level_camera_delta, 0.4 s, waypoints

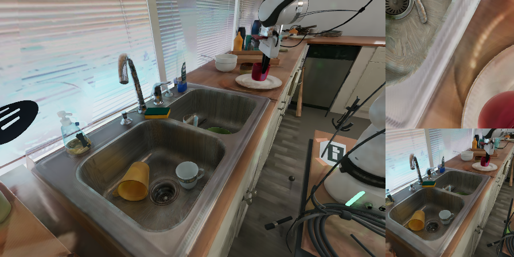R 354 267 878, 0 100 2, 8 -2 100, 5. Camera 381, -2 58 82, 100 4 0

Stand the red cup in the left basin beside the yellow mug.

R393500386501467500495
